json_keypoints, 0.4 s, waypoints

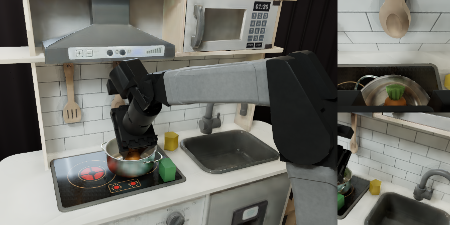R 456 151 30, 68 0 -74, 0 -100 0, 33. Camera -114 342 402, 82 -41 -39, -43 -90 6
{"arm": {"points": [374.6, 151.1, 118.6, 456.0, 177.3, 30.2, 456.0, 124.0, 30.5]}}

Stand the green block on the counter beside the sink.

{"arm": {"points": [359.7, 155.8, 153.9, 448.0, 192.3, 73.6, 449.8, 123.9, 73.7]}}
